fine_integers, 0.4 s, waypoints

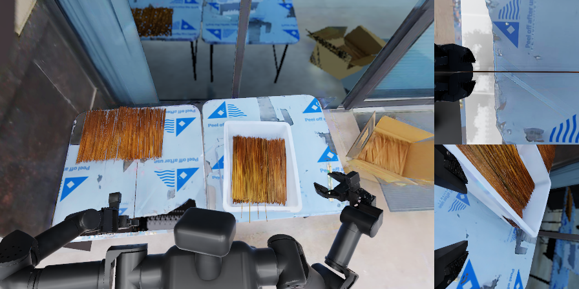R 377 -544 181, 70 40 -59, 49 -87 1, 82. L 218 382 50, 10 -15 -98, 6 -99 16, 2. Camera -2 -14 1288, 47 -3 -88, -5 -100 1
37689,-54363,18102,-25282,-6719,-12877,8240,21838,38180,4997,29834,991,1493,169

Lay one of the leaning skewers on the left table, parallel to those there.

37689,-54363,18102,-25282,-6719,-12877,8240,21610,42365,2040,30201,1264,1385,1424
